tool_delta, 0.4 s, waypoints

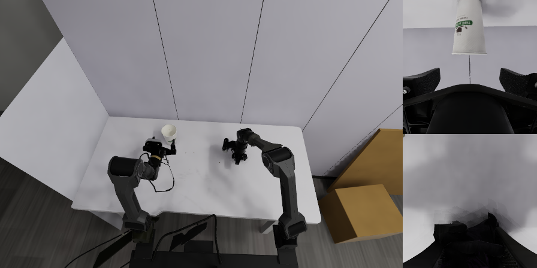R 180 1064 581, -4 100 3, 24 -2 97, 37. L -211 921 601, 14 27 95, -99 0 14, 99. Camera 1077, -2 82 57, 100 2 0

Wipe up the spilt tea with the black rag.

R550479472494504500497 L500500500500500500501
